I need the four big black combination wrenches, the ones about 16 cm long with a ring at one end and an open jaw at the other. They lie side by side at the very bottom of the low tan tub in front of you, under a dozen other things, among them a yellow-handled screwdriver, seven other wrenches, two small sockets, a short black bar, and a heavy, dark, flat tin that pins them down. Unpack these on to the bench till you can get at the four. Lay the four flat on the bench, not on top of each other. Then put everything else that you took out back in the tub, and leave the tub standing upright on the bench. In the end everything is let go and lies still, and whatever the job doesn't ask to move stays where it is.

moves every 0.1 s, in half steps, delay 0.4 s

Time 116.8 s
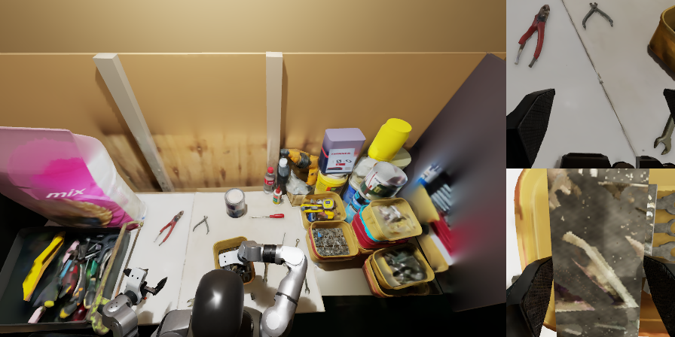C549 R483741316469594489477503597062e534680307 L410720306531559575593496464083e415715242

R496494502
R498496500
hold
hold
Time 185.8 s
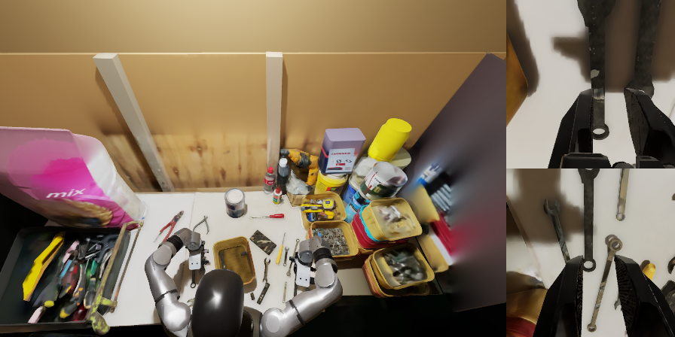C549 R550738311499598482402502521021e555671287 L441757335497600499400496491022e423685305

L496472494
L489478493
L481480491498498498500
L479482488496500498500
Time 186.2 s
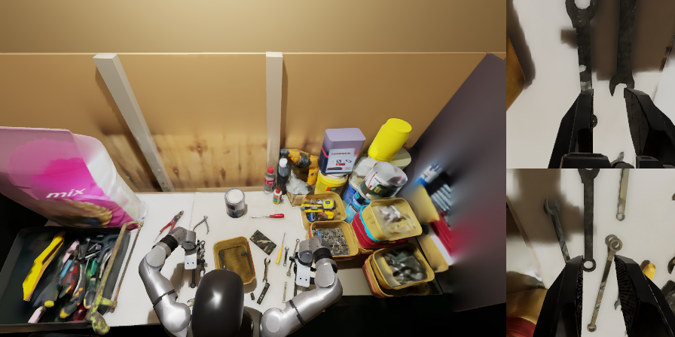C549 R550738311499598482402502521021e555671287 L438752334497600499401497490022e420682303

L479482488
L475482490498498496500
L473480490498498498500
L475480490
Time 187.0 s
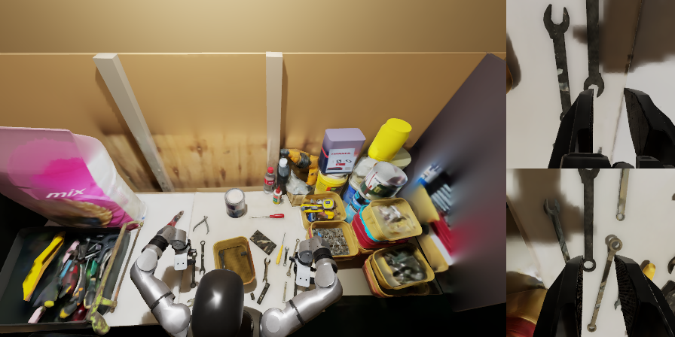C549 R550738311499598482402502521021e555671287 L430745329498600495401497489022e416678299

L473486490
L473486490
L473486490500500498500
L475486492498500498500
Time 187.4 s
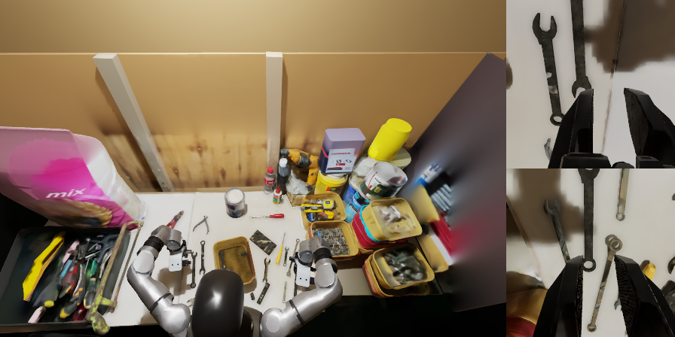C549 R550738311499598482402502521021e555671287 L426744327498600492401498489022e415678297

L475486492
L473486490498498500500
L473488490498498498500
L471488490
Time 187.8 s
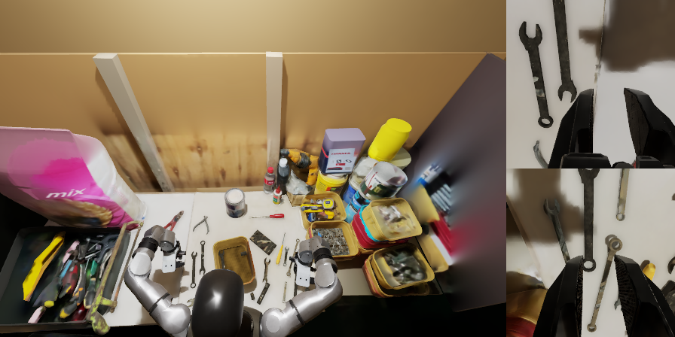C549 R550738311499598482402502521021e555671287 L421742325499600490401498489022e414677296

L469488488496500500500
L471488486
L473490486496498500500
L477492488e502488500
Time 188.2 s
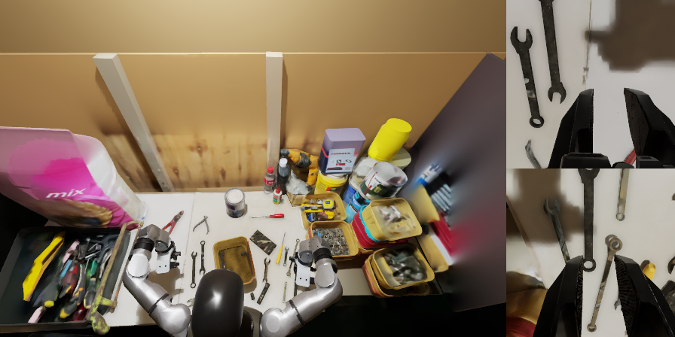C549 R550738311499598482402502521021e555671287 L416740323500599489401499488022e413677295

L475492490e504484500
L473494488496500502500
L475500484494500502500
L477496488
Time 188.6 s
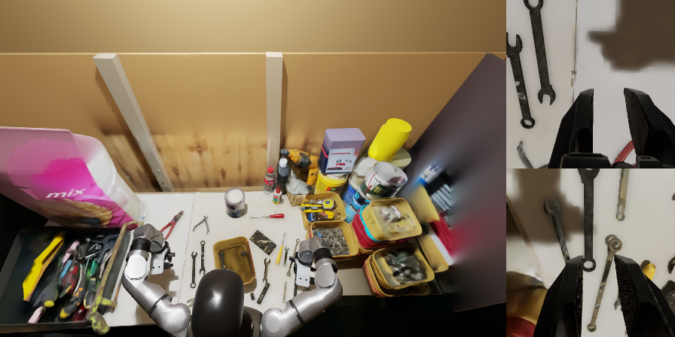C549 R550738311499598482402502521021e555671287 L413738322500599487401499488022e413677295

L483494491498498500500
L483494491
L485496493498500500500e506486504
L486496495e508484503
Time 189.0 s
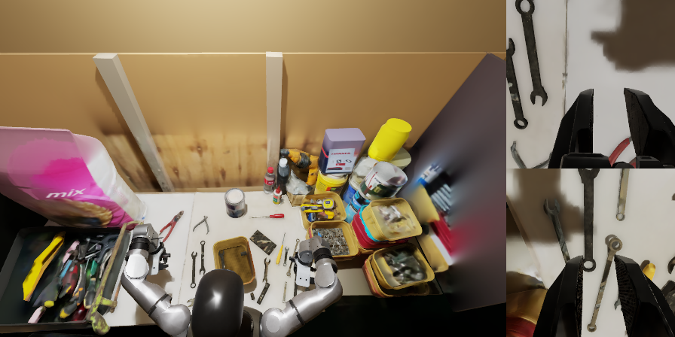C549 R550738311499598482402502521021e555671287 L408737320500599486401499488022e413675294

L483498491
L485504487494500502500
L487500493
L486498495
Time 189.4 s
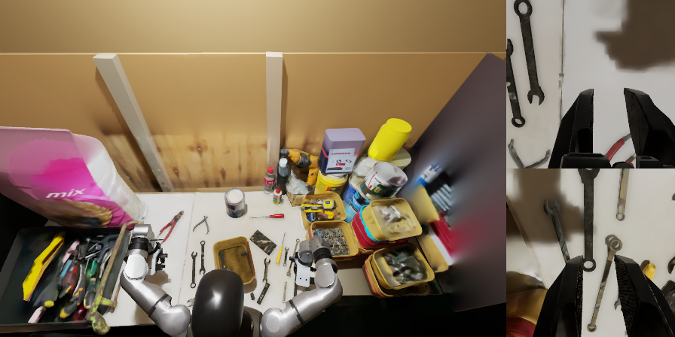C549 R550738311499598482402502521021e555671287 L407735320502599487401500487022e413674294

L488496497
L488496497498500502500
L488496497e508488505
L486498495e508488505
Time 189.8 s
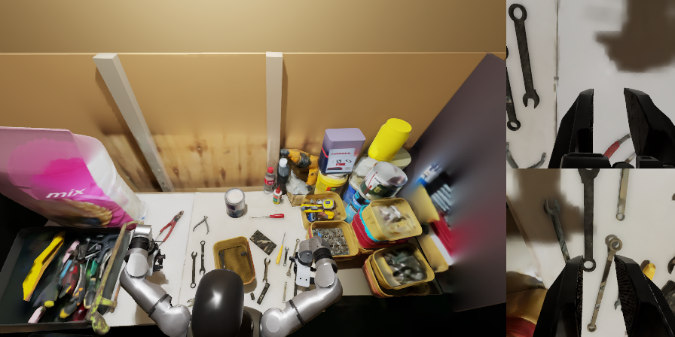C549 R550738311499598482402502521021e555671287 L405735318502599484401500487022e413673294

L487498493
L489502489
L492500495496500500500
L492500497
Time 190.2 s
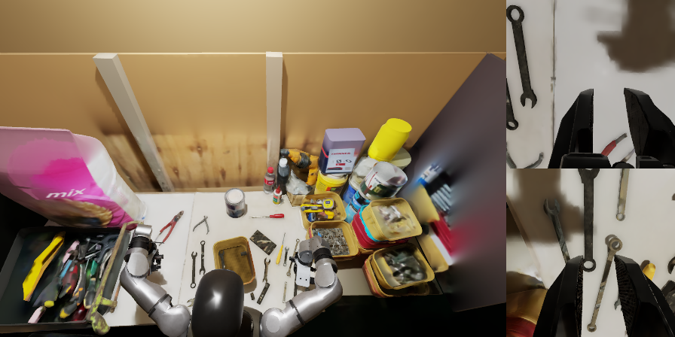C549 R550738311499598482402502521021e555671287 L403734318501599484401499487022e414672294

L488500497
L492500497
L492500497
L494500496
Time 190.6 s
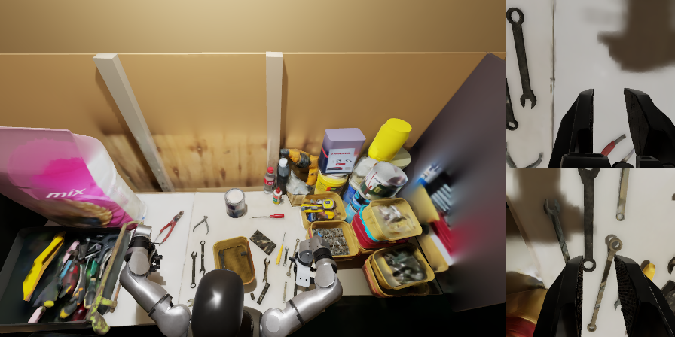C549 R550738311499598482402502521021e555671287 L403734317503599483401500487022e414671294

L494500498
hold
hold
hold
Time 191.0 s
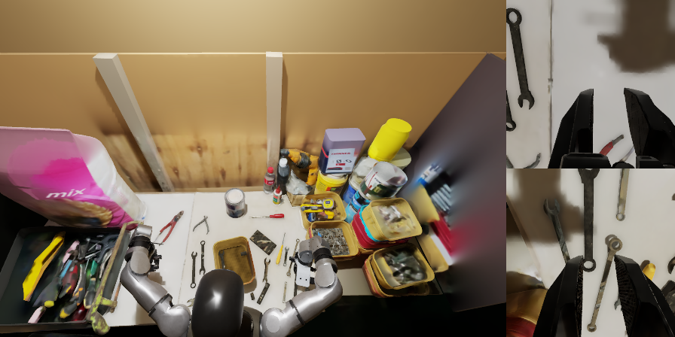C549 R550738311499598482402502521021e555671287 L402734317502598483401500487022e415671295

hold
R472500506502496502500
R445500512504492502500
R421500514504488504522
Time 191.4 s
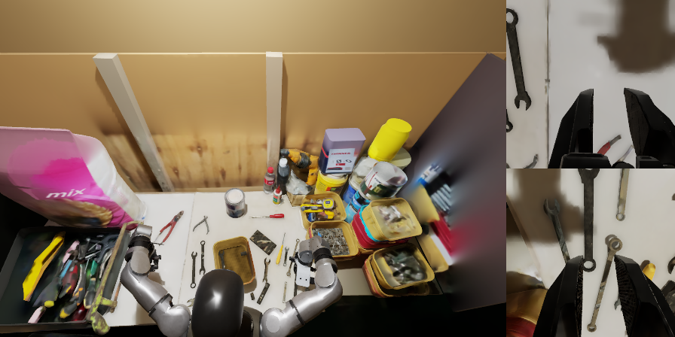C549 R550738311499598482402502521021e555671287 L402734316501598482401499487022e415671295

R417502513504488504522
R415502513504490504513
R443500509502494502500
R441498509502494502500
R433498513504492502500
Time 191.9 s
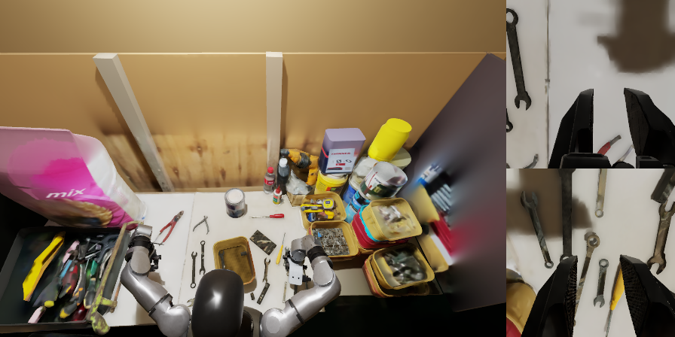C549 R541738313499599485401501515035e553670289 L402734317501598482401499487022e415671295

R415498517506488504500
R441498511504492504500
R441496513504494504500
R431496516504492504500
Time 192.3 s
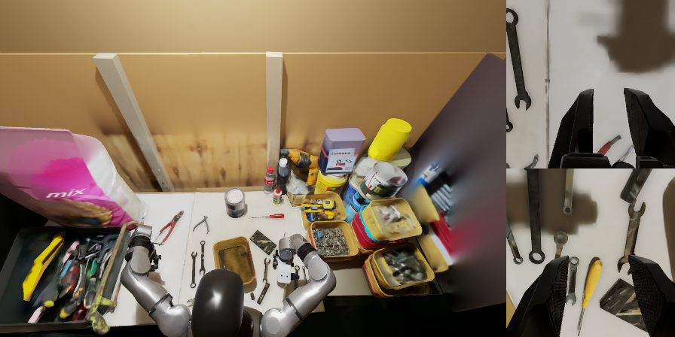C549 R528739315500599487400501509042e549669293 L402734317501598482401499487022e415671295

R413496517506488504500
R441494513504494504500
R441494515506494504500
R433496517506492504500
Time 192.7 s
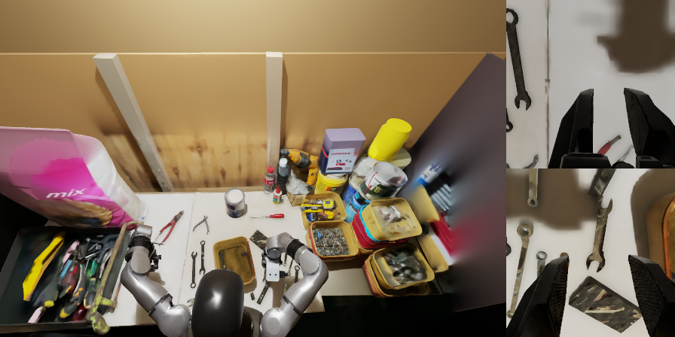C549 R517739317500599488400500502042e544668298 L402734317501598482401499487022e415671295

R415496521506488504500
R443494519506494504500
R441496519506496505500
R433498519506494505500
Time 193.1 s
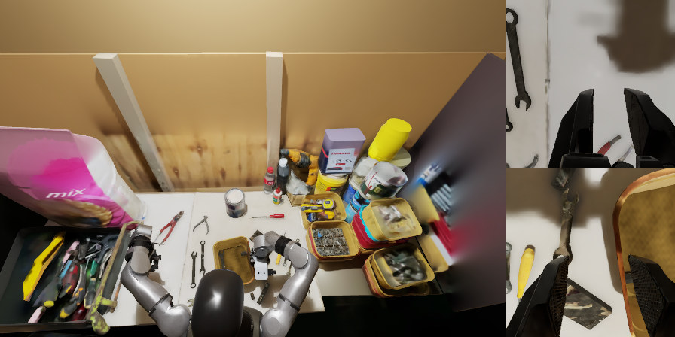C549 R507739319500600490400499497042e538669303 L402734317501598482401499487022e415671295

R415500521506490504500
R443498517504496504500
R447502516504496504500
R447508516504494504500
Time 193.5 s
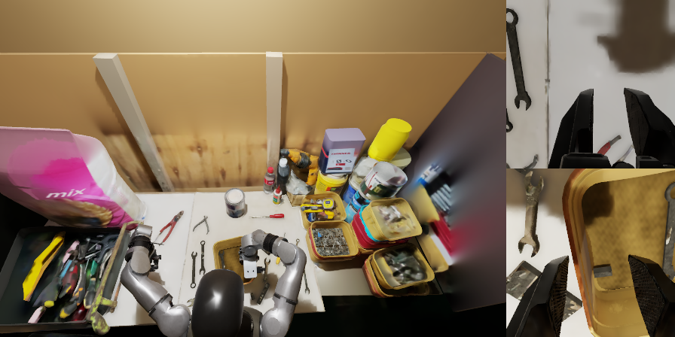C549 R494740321499600493401498489042e528670307 L402734317501598482401499487022e415671295

R439510515504492504500
R451506518504496506500
R469500515504498504500
R479504512
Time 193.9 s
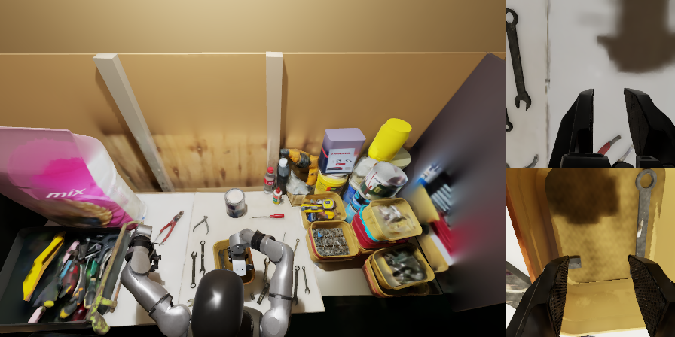C549 R484742323499600495401498483042e519673309 L402734317501598482401499487022e415671295

R483510509504498502500
R483514507
R487510509504498502500
R489506509
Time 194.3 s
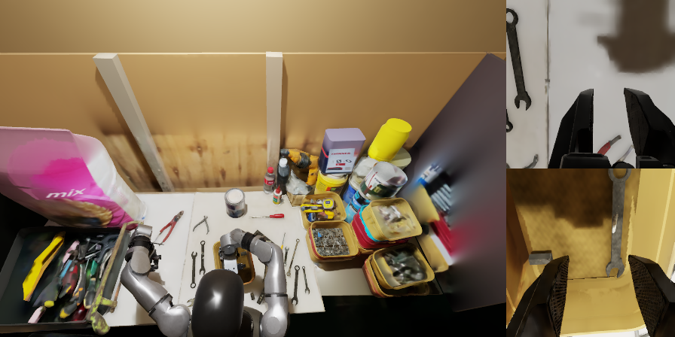C549 R477743325498600496402497481042e513676310 L402734317501598482401499487022e415671295

R491506507502498502500
R490506505
R490506505502496502500
R491506507
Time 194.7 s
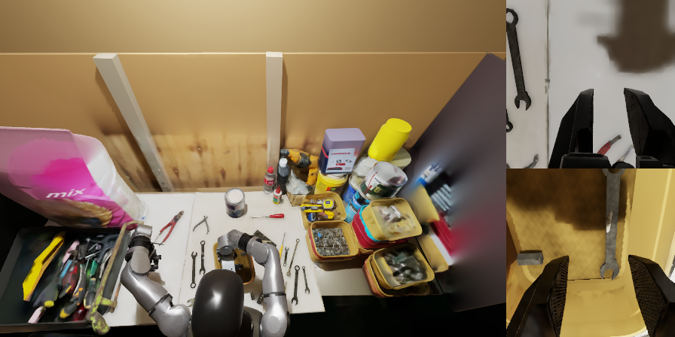C549 R475746326498600498402497479042e510679310 L402734317501598482401499487022e415671295

R495502506
R498500506
R498498504
R498498504
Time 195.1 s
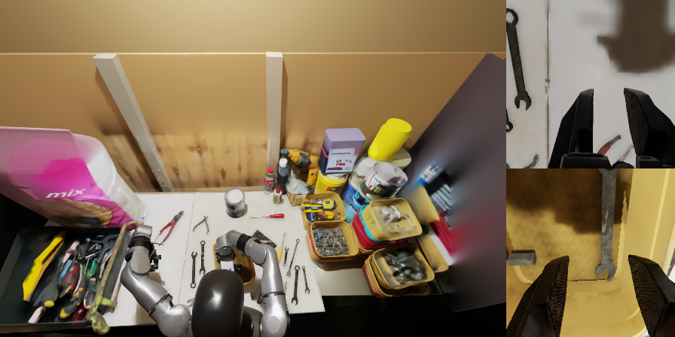C549 R473748326497600498403497477042e509680310 L402734317501598482401499487022e415671295

R500498504
hold
hold
R498528502
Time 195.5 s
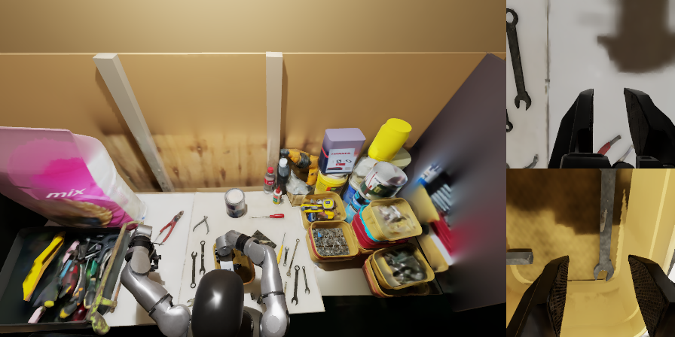C549 R473748326497600498403497477042e508681310 L402734317501598482401499487022e415671295

R496558504
R499554508
R503546512
R503546510
R504540506
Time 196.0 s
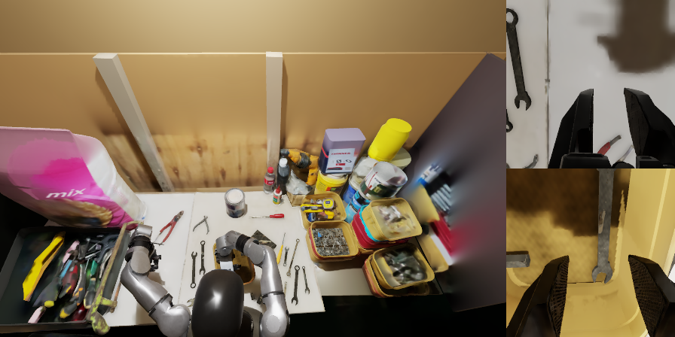C549 R472753325496600497403495477042e507683309 L402734317501598482401499487022e415671295

R507524509
R505516508
R502518502
R504514504
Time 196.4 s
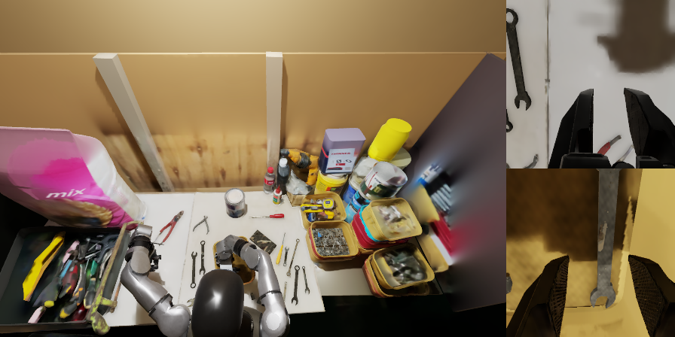C549 R471760326496600497403495477042e504690308 L402734317501598482401499487022e415671295

R504512504
R508508503503500490500
R512506503505500484500
R525502506505500488500
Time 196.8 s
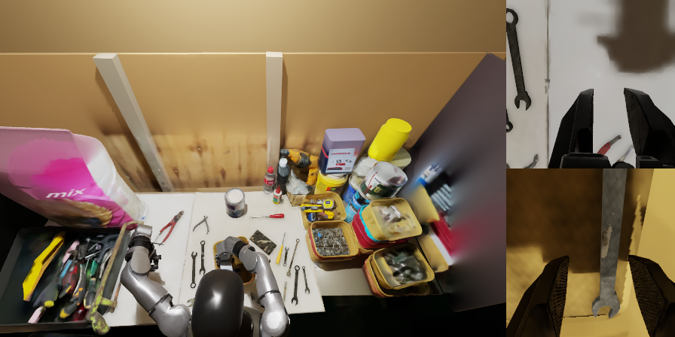C549 R471763326495600498403495478042e503693307 L402734317501598482401499487022e415671295

R533502507
R524502502500500498462
R510502501500498500462
R504502500500498500476
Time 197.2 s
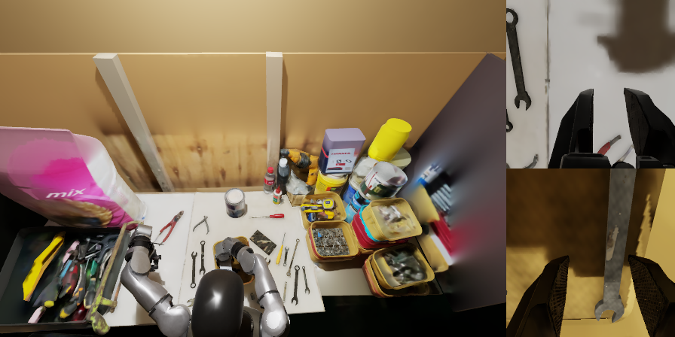C549 R472764327500600500403500477042e501694307 L402734317501598482401499487022e415671295

R504502500500498498493
R504502500500498498493
R506502500500498498493
R504478500
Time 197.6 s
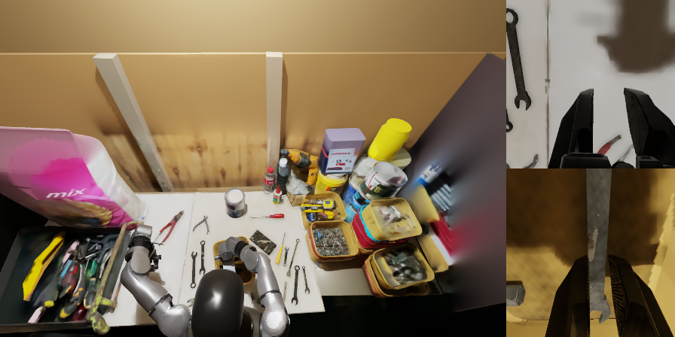C549 R475764328500600500402500478012e504693308 L402734317501598482401499487022e415671295

R504456500
R498420498
R489398493
R489396489
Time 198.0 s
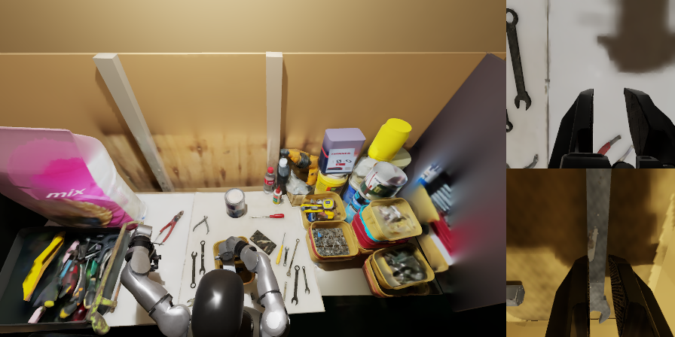C549 R476764328501600500403501477012e504692308 L402734317501598482401499487022e415671295

R487404485
R489442487
R489472489
R491492493
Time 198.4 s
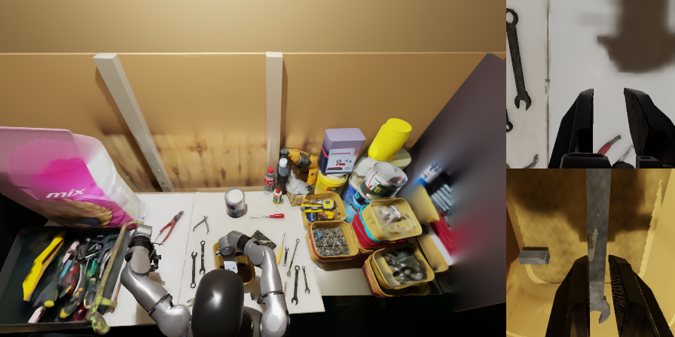C549 R478750329503600502403503477013e508683310 L402734317501598482401499487022e415671295

R492492499
R492492501
R492492501
R494494502
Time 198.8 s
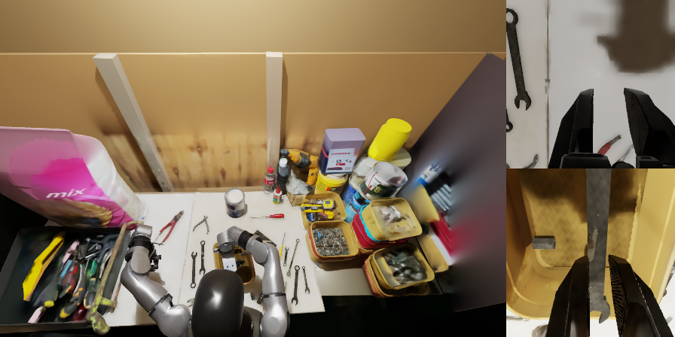C549 R477742328503600500403503477013e510676310 L402734317501598482401499487022e415671295

R496496502
hold
hold
hold
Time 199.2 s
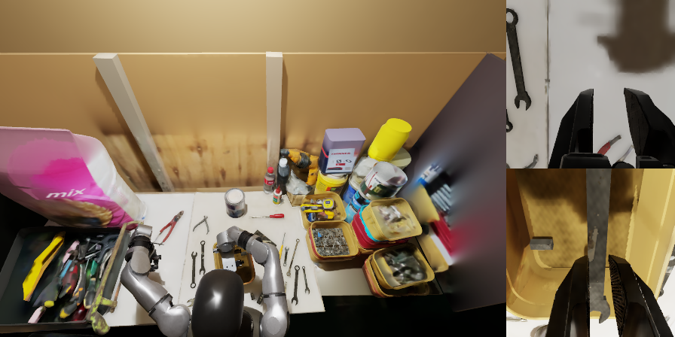C549 R476741328502600499403502477013e510676309 L402734317501598482401499487022e415671295

hold
R523500490502506498490
R547500480500512498490
R565504465500516498490
R571510458498516498490
R569508458500516498490
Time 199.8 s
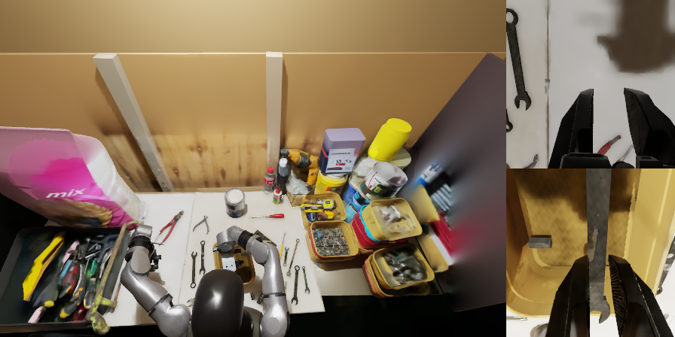C549 R477740328501600500402501478013e513675309 L402734317501598482401499487022e415671295

R569508458500514498490
R571508458500514498490
R571508458498514498490
R571510458498514498490
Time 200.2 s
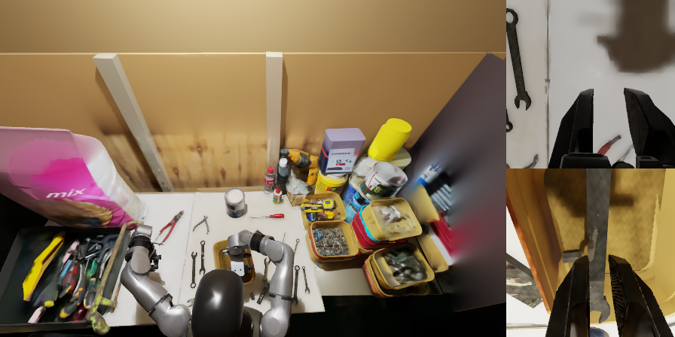C549 R488740324501600500400501490013e523671308 L402734317501598482401499487022e415671295

R573512458498516498490
R571514460500514496490
R571516458498514496490
R571520458498514498490
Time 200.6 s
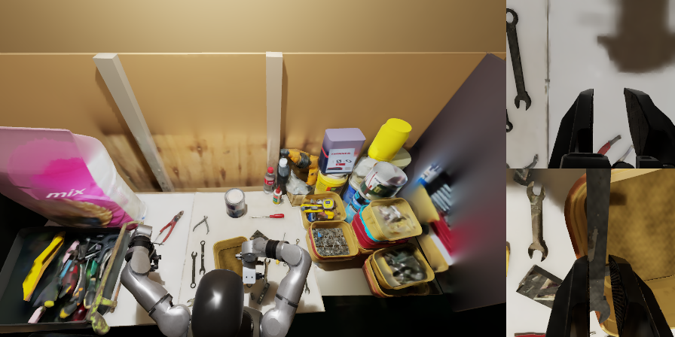C549 R501739318501600500400501503013e535668303 L402734317501598482401499487022e415671295

R569522458498514498490
R567532458496514498490
R567540456496514498490
R553538464496510498490
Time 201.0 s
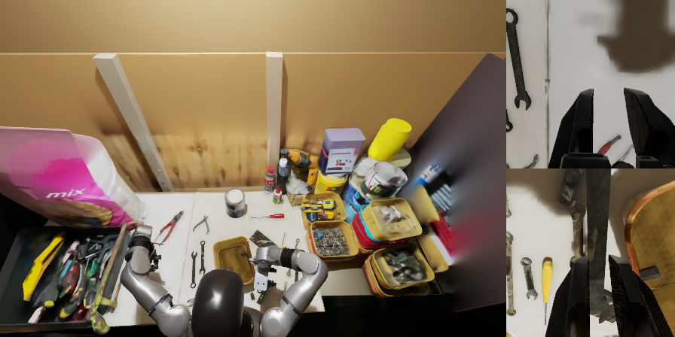C549 R515740312501600501402501518013e547667295 L402734317501598482401499487022e415671295

R536546469496508498490
R526558474496508498490
R518574480496506498490
R509582489
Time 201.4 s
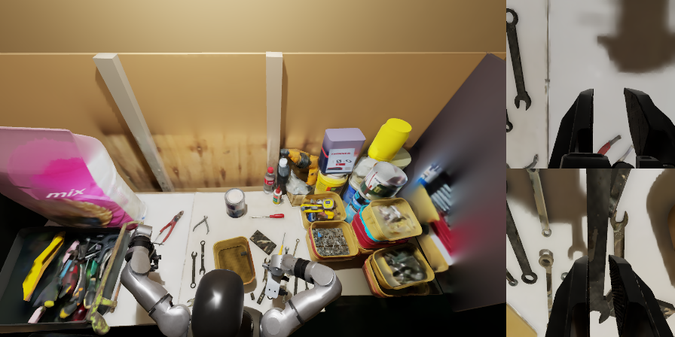C549 R526744308501600501404501529013e554669288 L402734317501598482401499487022e415671295

R504558496
R506544496
R504540494
R503534488
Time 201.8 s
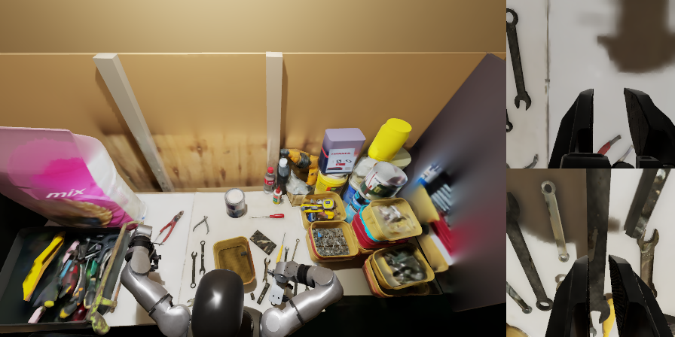C549 R530756304501600498406502533013e555674288 L402734317501598482401499487022e415671295

R503522490
R503512488
R501510484e506512496
R501508484496498500514
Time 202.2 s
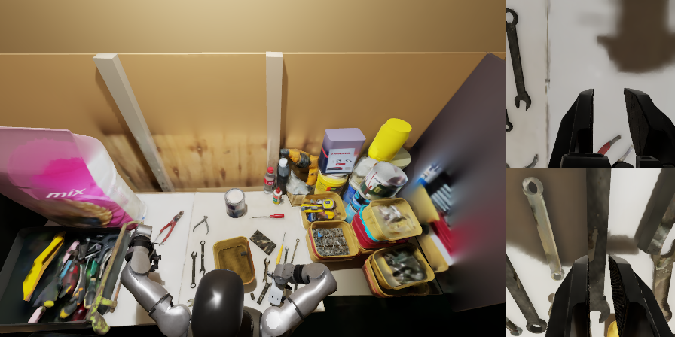C549 R530763305502600500406502534013e553678292 L402734317501598482401499487022e415671295

R499506488498498500509
R497504490498496500506
R499504486
R499504486
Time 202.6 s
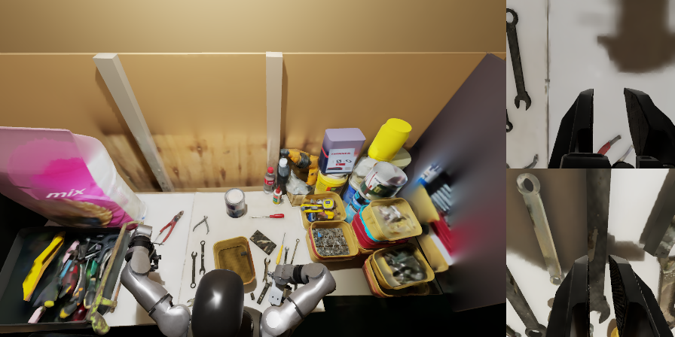C549 R531764305502600500406502535013e553679293 L401734317501598482401499487022e415671295

R499504488
R501478492
R500450496
R496444502498516504500
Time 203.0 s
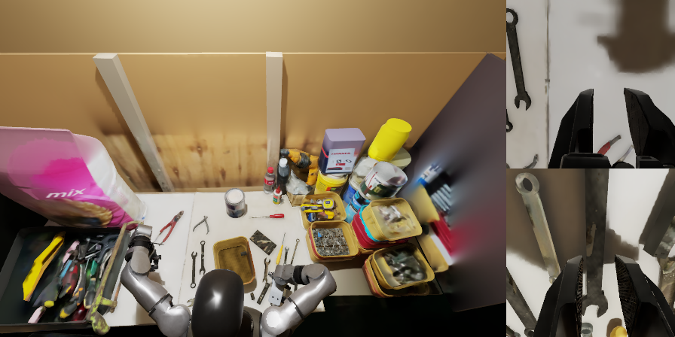C549 R531764305502600501406501534021e554679292 L401734317501598482401499487022e415671295

R490456503495532508500
R490476505497528508500
R492488505498514504500
R494496504
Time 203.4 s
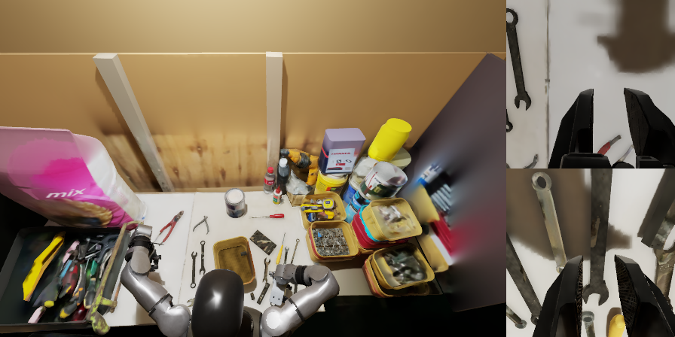C549 R531758305502600501406502535021e555676289 L401734317501598482401499487022e415671295

R496496504
R496496506
R496496506
R498498504
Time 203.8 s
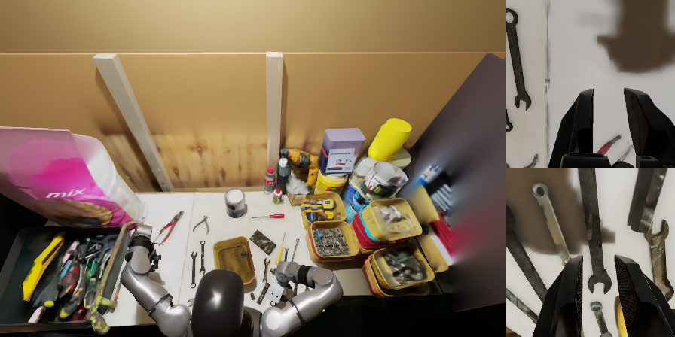C549 R531755305500600498411501546021e556674287 L401734317501598482401499487022e415671295

hold
hold
hold
R497490510500516504500
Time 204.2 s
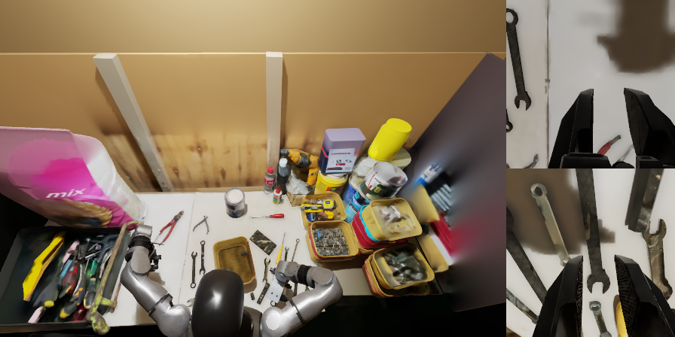C549 R530755305499600498411500546021e556674287 L401734317501598482401499487022e415671295

R495480518498532506500
R492480529497544508500
R493484535497546510500
R491490539497546510500
R491490541499546510500
R489492543499546510500
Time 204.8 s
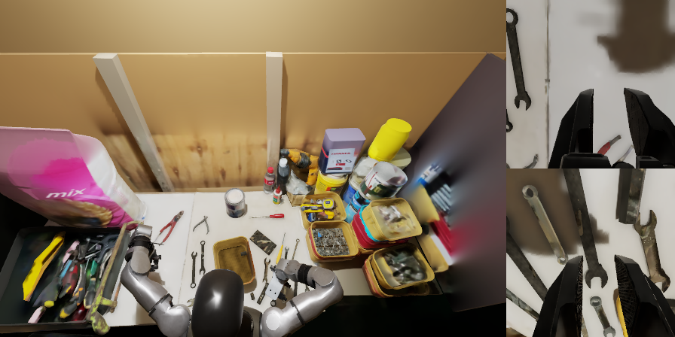C549 R529753307497600498417498555021e556674287 L401734317501598482401499487022e415671295

R491494543497546510500
R491496543497546510540
R492496545499548510540
R492496545499548508540
